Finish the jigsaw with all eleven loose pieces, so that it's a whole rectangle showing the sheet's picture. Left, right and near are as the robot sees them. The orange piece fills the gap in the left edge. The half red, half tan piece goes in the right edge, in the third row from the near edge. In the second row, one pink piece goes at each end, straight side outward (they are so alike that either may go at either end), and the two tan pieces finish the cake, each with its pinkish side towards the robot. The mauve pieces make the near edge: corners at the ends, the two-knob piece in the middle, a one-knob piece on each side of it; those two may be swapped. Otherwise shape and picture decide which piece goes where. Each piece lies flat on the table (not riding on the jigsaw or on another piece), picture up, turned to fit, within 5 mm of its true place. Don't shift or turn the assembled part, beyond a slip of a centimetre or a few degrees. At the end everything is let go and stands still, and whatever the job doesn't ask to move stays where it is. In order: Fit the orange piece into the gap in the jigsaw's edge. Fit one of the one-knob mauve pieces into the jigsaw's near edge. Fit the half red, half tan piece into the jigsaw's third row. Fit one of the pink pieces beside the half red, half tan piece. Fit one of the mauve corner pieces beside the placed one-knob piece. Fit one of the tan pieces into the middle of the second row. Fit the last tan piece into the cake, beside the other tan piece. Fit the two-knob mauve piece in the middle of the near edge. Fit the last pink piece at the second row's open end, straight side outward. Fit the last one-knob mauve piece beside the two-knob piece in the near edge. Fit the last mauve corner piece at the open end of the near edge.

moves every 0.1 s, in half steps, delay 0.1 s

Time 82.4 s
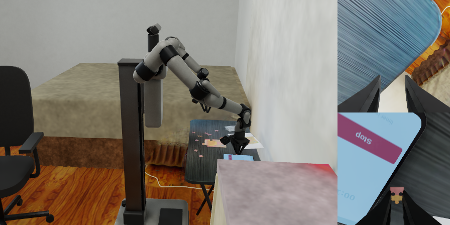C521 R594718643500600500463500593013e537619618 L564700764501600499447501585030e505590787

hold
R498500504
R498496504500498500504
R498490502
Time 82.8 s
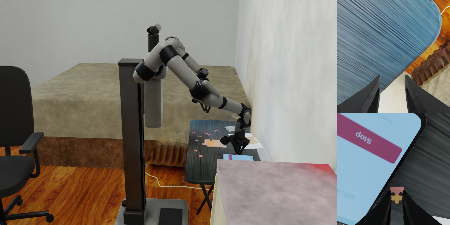C521 R594718643500600500463500593013e537619618 L564700764501600499447501585030e505590787

R500478500
R502468494
R501476480
R505484480
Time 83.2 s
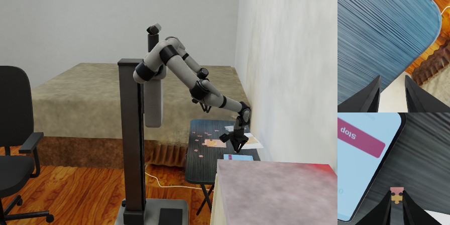C521 R594715646500600503462498593014e537618618 L564700764501600499447501585030e505590787

R501494484
R499494486
R499494488
R501494486
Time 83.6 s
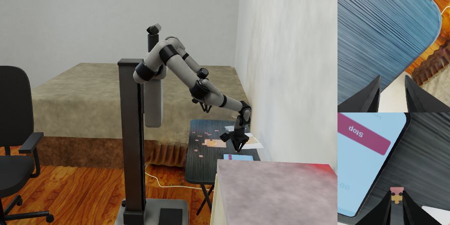C521 R594714645500600502462498593014e537617617 L564700764501600499447501585030e505590787

R501496488
R502496494
R500498496
hold
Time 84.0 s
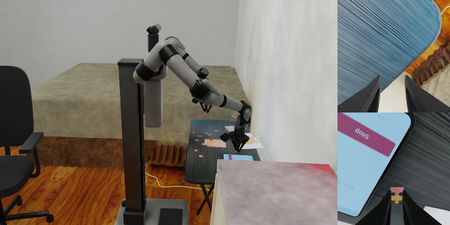C521 R594714644500600501462499593014e537617616 L564700764501600499447501585030e505590787

hold
R487492519500518500500
R473484540500534500500
R466484558502536498500
R464492556500532498500
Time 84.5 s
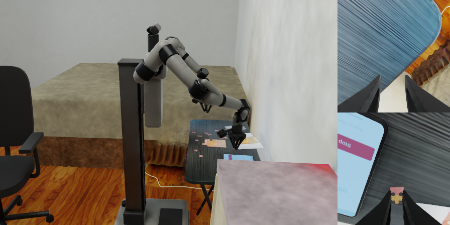C521 R591711649501600500476500597014e535616613 L564700764501600499447501585030e505590787

R455498555500528502500
R460498559502528500500
R460500559502530500500
R454504561502528502500
